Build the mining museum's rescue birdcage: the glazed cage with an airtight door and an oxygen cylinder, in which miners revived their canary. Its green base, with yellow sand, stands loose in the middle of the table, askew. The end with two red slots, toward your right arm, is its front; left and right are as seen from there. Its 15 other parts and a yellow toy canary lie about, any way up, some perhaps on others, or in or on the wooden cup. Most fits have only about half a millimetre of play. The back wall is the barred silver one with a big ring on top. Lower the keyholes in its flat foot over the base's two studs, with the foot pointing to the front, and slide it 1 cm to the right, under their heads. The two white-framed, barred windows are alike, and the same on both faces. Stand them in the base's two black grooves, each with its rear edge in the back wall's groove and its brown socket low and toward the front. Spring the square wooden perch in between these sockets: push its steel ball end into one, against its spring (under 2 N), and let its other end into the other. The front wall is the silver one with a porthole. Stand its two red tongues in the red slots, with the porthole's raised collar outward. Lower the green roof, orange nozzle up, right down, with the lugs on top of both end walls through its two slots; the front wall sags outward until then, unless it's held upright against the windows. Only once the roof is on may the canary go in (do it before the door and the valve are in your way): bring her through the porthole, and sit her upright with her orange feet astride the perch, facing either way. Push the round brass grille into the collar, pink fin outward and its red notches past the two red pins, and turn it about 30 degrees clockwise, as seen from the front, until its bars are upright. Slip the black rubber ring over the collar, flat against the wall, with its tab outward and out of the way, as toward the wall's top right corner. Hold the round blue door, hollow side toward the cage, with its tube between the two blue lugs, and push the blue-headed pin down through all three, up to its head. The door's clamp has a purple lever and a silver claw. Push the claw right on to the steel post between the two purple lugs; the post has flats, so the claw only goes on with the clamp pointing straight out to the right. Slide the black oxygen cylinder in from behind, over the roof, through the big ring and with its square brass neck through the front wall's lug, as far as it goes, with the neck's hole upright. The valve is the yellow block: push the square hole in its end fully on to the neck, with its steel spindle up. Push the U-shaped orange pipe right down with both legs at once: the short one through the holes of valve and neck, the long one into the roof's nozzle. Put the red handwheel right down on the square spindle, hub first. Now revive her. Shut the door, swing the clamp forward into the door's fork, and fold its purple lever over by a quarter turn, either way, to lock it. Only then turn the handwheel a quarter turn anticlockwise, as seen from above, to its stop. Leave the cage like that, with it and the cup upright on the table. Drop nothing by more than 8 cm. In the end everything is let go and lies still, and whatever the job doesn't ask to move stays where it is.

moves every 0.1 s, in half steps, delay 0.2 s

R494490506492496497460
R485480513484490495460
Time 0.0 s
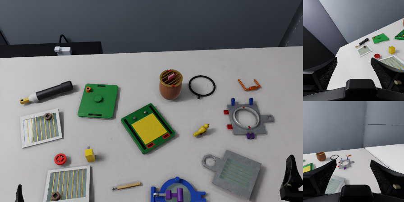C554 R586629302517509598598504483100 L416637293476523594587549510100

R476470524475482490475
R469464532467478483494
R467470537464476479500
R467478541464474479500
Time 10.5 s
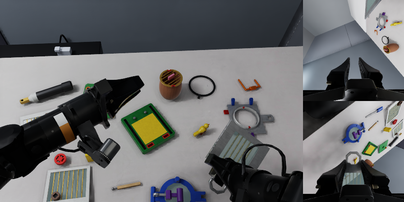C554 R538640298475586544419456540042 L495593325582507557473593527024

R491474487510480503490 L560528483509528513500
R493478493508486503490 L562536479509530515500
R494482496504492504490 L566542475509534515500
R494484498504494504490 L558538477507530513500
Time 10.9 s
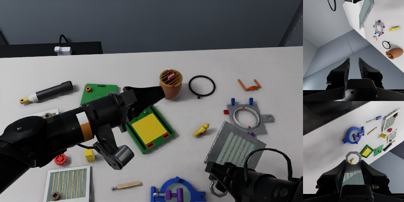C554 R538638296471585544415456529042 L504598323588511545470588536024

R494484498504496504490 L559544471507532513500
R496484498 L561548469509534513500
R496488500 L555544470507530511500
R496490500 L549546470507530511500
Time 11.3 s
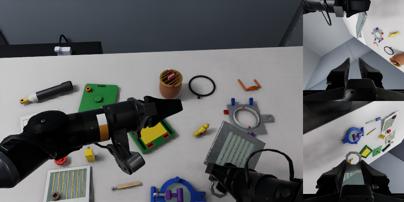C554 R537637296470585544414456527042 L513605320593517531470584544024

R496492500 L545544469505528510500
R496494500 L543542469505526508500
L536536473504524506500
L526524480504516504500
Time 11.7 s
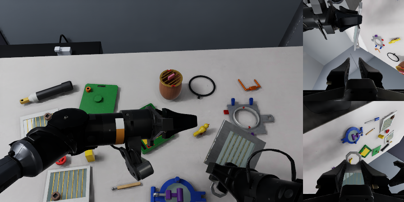C554 R537636296469584544415454526042 L521612316596522518471581552024

L520520481502514504500
L518518481502512502500
L518518481500512502500
L517518483500512502500
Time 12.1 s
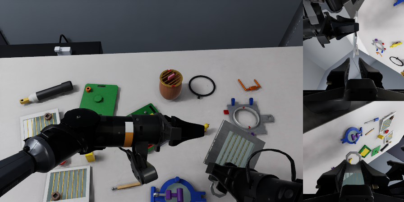C554 R537636296468584544415454525042 L524616314596525511473579555024

L517518483500512502500
L515516483500512502500
L515516483500512502500
L513512487500510502500
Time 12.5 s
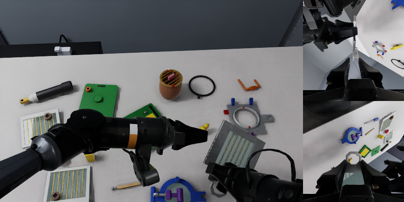C554 R537636296468584544415454526042 L526619313596526507474578557024

L509508489500508500500
L507506491
L507504491
L507504493
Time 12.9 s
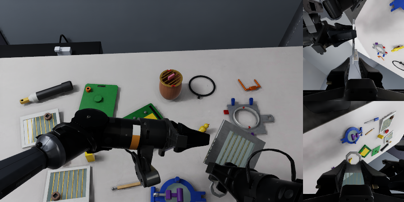C554 R537636296468584544415454526042 L527620312596527504475577558024

L507504493
L505502492
L502500494
hold
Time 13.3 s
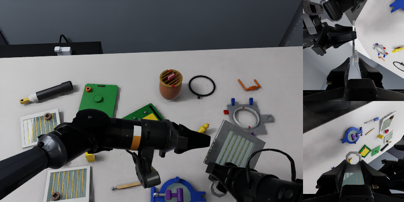C554 R537636296468584544415454526042 L527621311596527503476578558024

hold
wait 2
L512504503498498500500
L522506504
L532508505498496502500
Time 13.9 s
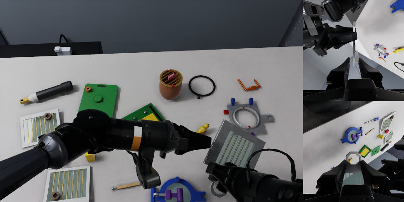C554 R537636296468584544415454526042 L528621311596527502477578559024

L533508509500494502500
L529510512500494502500
L523508514500494502500
L519506514500494502500
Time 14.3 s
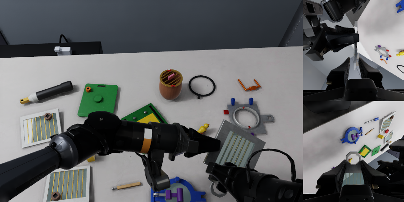C554 R537636296468584544415454526042 L532622310596527501477578558024

L517504511
L515504511
L515504511
L515504511
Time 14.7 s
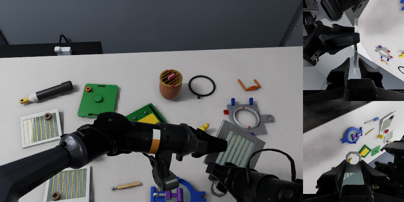C554 R537636296468584544415454526042 L536623310596528501477578558024

L509502511
L503502510
L501500510
L499500510
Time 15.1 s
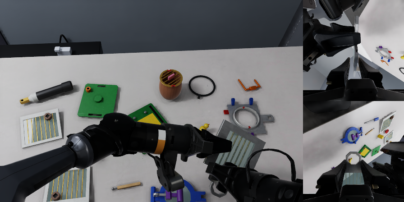C554 R537636296468584544415454526042 L539624310596528501477578557024

L499500510
L499500510
L499500508
L500500506
hold
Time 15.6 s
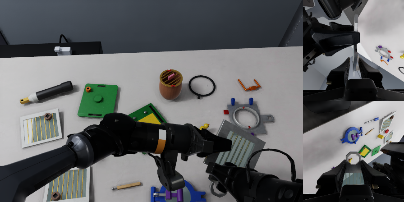C554 R537636296468584544415454526042 L539624311596528502476578557024

hold
L500500500500500500476
L500500500500500500476
L500500500500500500490
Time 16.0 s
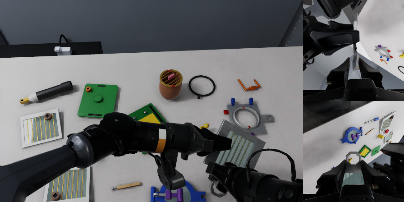C554 R537636296468584544415454526042 L539624311596528503475578557017

L498502502500500500495
L498502502500500500495
L498502502500500500495
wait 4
R500500502500500500518
R500500500500500500518
R500500500500498500515
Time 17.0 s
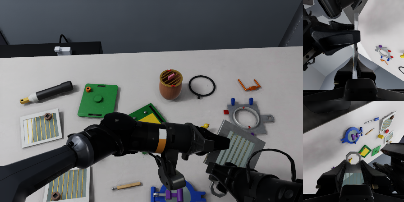C554 R537636296468584544415454526043 L539624311596528503476578557006

R502504498 L500496500
R502504498 L500490498
R502504498 L500490498
R502504498 L500492498
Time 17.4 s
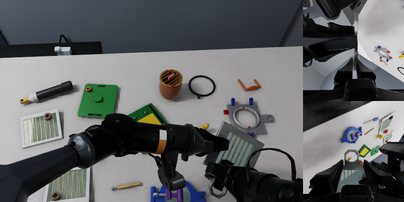C554 R537635296468583545415454524059 L539625311596529503475578557006

R509486489 L500492498
R516468477 L500492498
R525446466 L500492498
R529436458 L500492498
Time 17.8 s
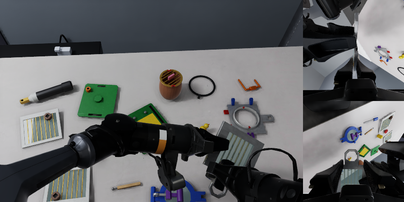C554 R537634296468583545415454524059 L539625311596529503475578557006

R529444462496502498500 L500494500
R522468478496504496500 L500496500
R515488491498504496500
R508498499 L491502507492496497495
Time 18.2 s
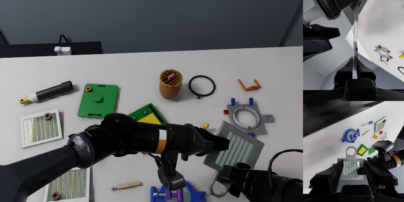C554 R540624290466583544415452523059 L539625311596529503475578557006

R506500500 L483506517482492495495
R506500500 L472512524471486492495
R506500500 L464518527463484489495
R504498500 L462522527457482487495
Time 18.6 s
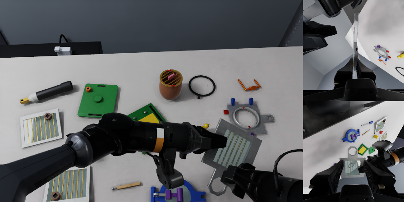C554 R541623289467583545415453524059 L537625313596527505474581553006

L462522527457482487495
L462524527455482486495
L464526529455484486495
L464528529455484484495
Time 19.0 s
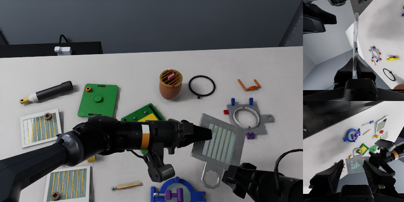C554 R542623289468583545415454525059 L530627318597522511475592531006

L464532527453484486495
L464532527453484486495
L462532527453484486495
L462530527453484484495
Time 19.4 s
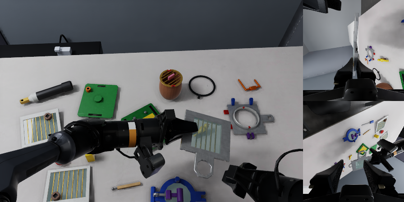C554 R542623289468583545415454525059 L524630324597518517481598506006

L462530527453484484495
L464530527453484484495
L464530527455484486495
L464532525453482486495
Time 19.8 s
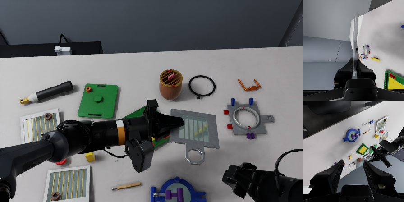C554 R542623289468583545415454525059 L517634329596516524489597481006

L464532525453482484495
L462532525453484484495
L462530525453484484495
L462530527453484484495
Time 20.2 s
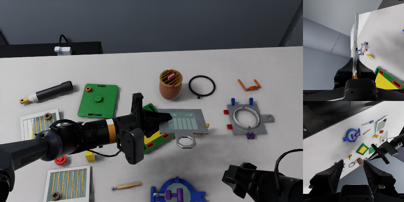C554 R542623289468583545415454525059 L510638335593516532499591458006

L464530525453484484495
L464532525453484484495
L464532525455484484495
L464532525455484484495
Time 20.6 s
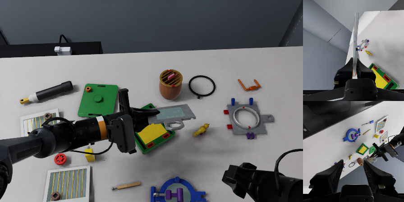C554 R542623289468583545415454525059 L504641340591517538510579440006

L464530525455484484495
L464530527453482484495
L464530529455482486495
L463532531455484486495
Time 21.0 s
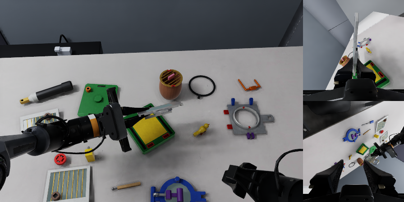C554 R542623289468583545415454525059 L497645345588519544526559423006

L463534531457484489495
L464534529457484489495
L462534529455484488495
L464534527455484488495
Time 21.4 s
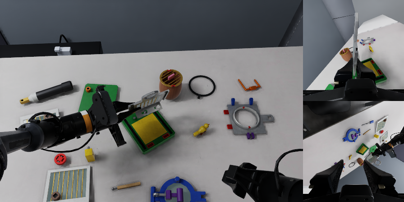C554 R542623289468583545415454525059 L490648351584523550540536416006

L466534525457486491495
L477528516470492494495
L481532513476494496495
L485532509480496496495
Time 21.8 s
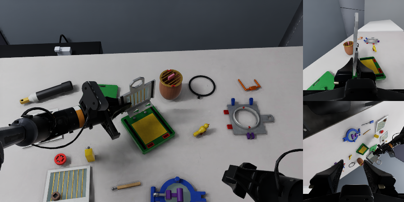C554 R542623289468583545415454525059 L483651356580529553551513415006

L487534509480496496495
L491530507486496499495
L496528504492500499495
L500528500
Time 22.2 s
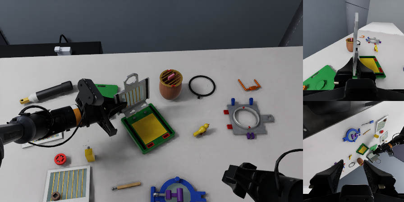C554 R542623289468583545415454525059 L481654358579532553555502417006

L500528498
L502526498
L502524498
L504516498
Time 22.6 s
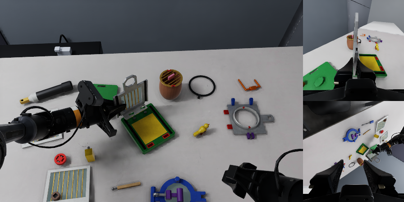C554 R542623289468583545415454525059 L480658358578534553556499417006

L504510498
L504506496
L506504496
L504504496
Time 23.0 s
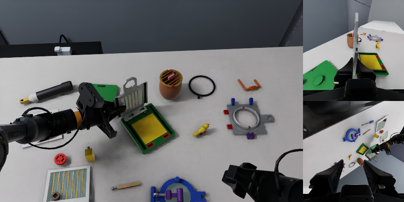C554 R542623289468583545415454525059 L480660358578535553556500417006

L504504496
L504504496
hold
hold
hold
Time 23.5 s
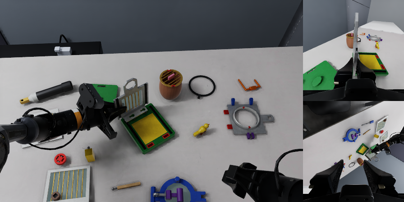C554 R542623289468583545415454525059 L480660358579534552555499417006

hold
L504504500
L506510498500502502495
L508510499
L508508499
L508504499
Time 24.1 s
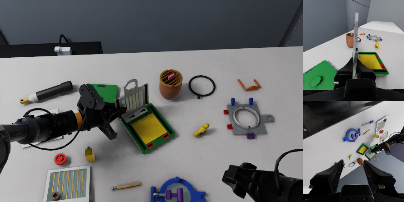C554 R542623289468583545415454525059 L480661358579534552555499416006

L506502500
L506500500
L506500500
L506500498
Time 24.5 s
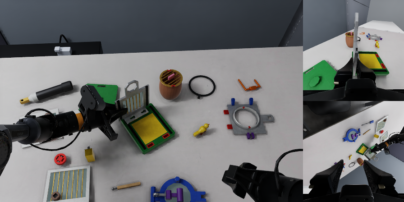C554 R542623289468583545415454525059 L481662358579534551554500416006

hold
hold
hold
L498504500
L498506500
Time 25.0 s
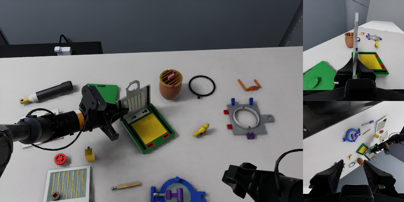C554 R542623289468583545415454525059 L481662358579534551554500416006

L498508502
L498508502
L496506502500502500495
L496504504
L496504500
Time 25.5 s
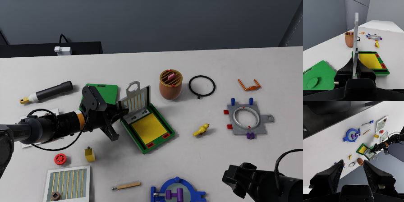C554 R542623289468583545415454525059 L481663358579534551554500416006

L496506498
L498508496
L500508496
L498510498
